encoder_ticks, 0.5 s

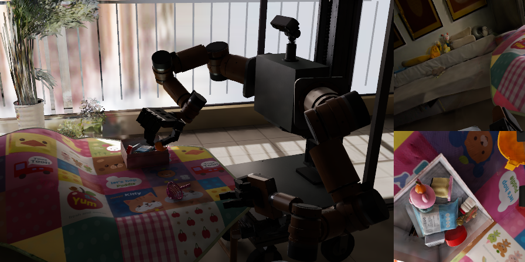R joints -16 67 -17 -100 -47 77 101, 520 -108 132, 37 17 -91, -92 -7 -39, 4, tips -98 -84 138, -83 -95 137, -48 -93 127, -37 -90 42, -19 -109 34. L joints -68 -59 -157 89 -123 -121 -22, 429 512 100, 91 2 -40, 16 -94 31, 151, tips -95 46 167, -184 208 114, -159 232 111, -37 91 42, -19 109 34. Camera 942 1615 843, -32 -88 -34, -94 34 0
1861,2815,1850,912,1509,2928,3201,4,-98,-84,138,-83,-95,137,-48,-93,127,-37,-90,42,-19,-109,34,1280,1379,262,3060,654,668,1800,151,-95,46,167,-184,208,114,-159,232,111,-37,91,42,-19,109,34

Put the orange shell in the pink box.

2007,2571,1615,844,1357,2771,3478,3,-98,-84,138,-84,-95,136,-49,-94,127,-37,-90,42,-19,-109,34,1280,1379,262,3060,654,668,1800,151,-94,46,167,-184,208,114,-159,231,111,-37,91,42,-19,109,34
